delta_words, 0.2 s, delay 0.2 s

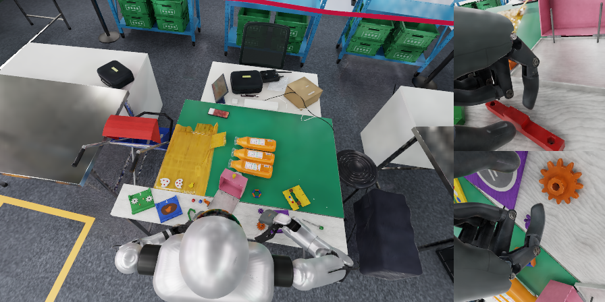R 250 1288 339, -2 100 1, -83 -2 56, 35, tips 16 99 123, 8 133 140, -4 97 79, -24 102 82, -45 98 76. L -62 1324 359, 37 91 18, -72 41 -56, 19, tips 4 -108 113, -3 -125 139, -11 -95 78, -31 -98 78, -52 -94 71. Camera 1341, 2 84 54, 100 -3 0

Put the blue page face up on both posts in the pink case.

R right 0 open 4t500500500 L left 18 up 34 away 3 ccw 6 tipright 1 open 4i500500500
